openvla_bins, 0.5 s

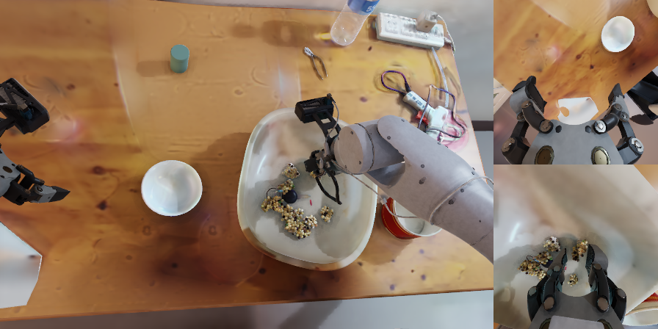R 146 1 945, -24 13 96, 93 -23 27, 36. L -318 -1 684, 22 -10 97, 74 66 -10, 121. Camera 874, 18 -35 -92

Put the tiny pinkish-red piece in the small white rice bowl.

132 124 105 128 127 129 78 128 128 128 128 128 128 255
